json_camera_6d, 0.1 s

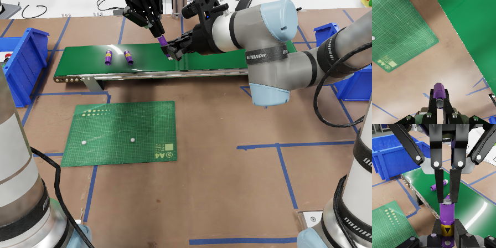R -47 -199 732, -73 -2 68, 53 -65 54, 18. L -70 -233 712, 43 76 49, 53 -65 55, 10. Camera 631, -1 -65 -76
{"right": {"position": [-0.047, -0.199, 0.732], "rotation": [-0.433, -0.757, -0.490, 0.529, -0.653, 0.541], "gripper": 0.018}, "left": {"position": [-0.070, -0.233, 0.712], "rotation": [-0.734, -0.026, 0.679, 0.528, -0.650, 0.546], "gripper": 0.010}}

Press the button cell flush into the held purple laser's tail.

{"right": {"position": [-0.047, -0.199, 0.732], "rotation": [-0.433, -0.756, -0.491, 0.528, -0.654, 0.541], "gripper": 0.000}, "left": {"position": [-0.070, -0.233, 0.713], "rotation": [-0.734, -0.026, 0.679, 0.528, -0.650, 0.546], "gripper": 0.025}}
